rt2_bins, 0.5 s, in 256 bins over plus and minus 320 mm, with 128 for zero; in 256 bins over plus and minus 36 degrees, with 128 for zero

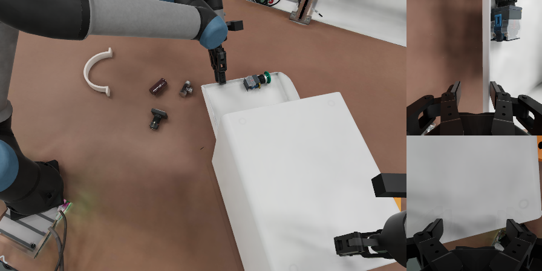R 141 -239 322, -3 -2 -100, 39 -92 1, 85. L 525 175 100, -52 -41 -75, -58 -46 67, 40. Camera -1 -1 832, 39 18 -90, 41 -91 0

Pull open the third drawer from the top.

0 128 128 128 128 128 128 0 128 129 140 126 132 127 134
